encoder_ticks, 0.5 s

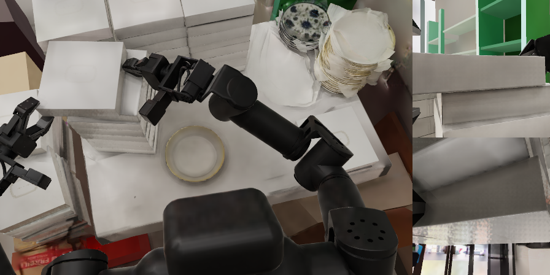R joints -49 -14 51 -94 45 0 41, 543 157 334, 53 77 -35, 19 29 94, 0. L joints 6 39 32 -91 -33 -59 -22, 448 375 329, 81 -59 0, 0 0 -100, 76. Camera 21 22 1103, 36 -4 -93, -12 -99 0
1488,1889,2629,976,2560,2051,2509,0,2112,2491,2416,1009,1670,1375,1800,76

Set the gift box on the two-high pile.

1507,1827,2603,922,2531,2035,2519,1,2102,2476,2399,986,1661,1402,1790,24
